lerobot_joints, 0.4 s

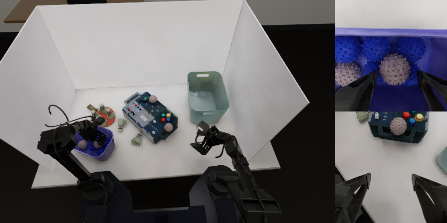R joints -6 -44 69 45 49 -84, 198 -192 200, 39 51 -77, 79 -61 0, 70. L joints 15 6 46 -1 38 37, 264 362 82, -2 -1 -100, -40 -91 1, 62. Camera -186 -22 1054, 55 -3 -83, -6 -100 0
{"right_j1.pos": -6.3, "right_j2.pos": -43.9, "right_j3.pos": 68.9, "right_j4.pos": 44.6, "right_j5.pos": 49.3, "right_j6.pos": -84.0, "right_grip.pos": 99, "left_j1.pos": 15.4, "left_j2.pos": 6.2, "left_j3.pos": 45.9, "left_j4.pos": -0.6, "left_j5.pos": 38.1, "left_j6.pos": 36.7, "left_grip.pos": 89}

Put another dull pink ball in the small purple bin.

{"right_j1.pos": -6.3, "right_j2.pos": -43.9, "right_j3.pos": 68.9, "right_j4.pos": 44.6, "right_j5.pos": 49.3, "right_j6.pos": -84.0, "right_grip.pos": 99, "left_j1.pos": 5.6, "left_j2.pos": -7.6, "left_j3.pos": 39.3, "left_j4.pos": -0.3, "left_j5.pos": 57.9, "left_j6.pos": 26.7, "left_grip.pos": 100}
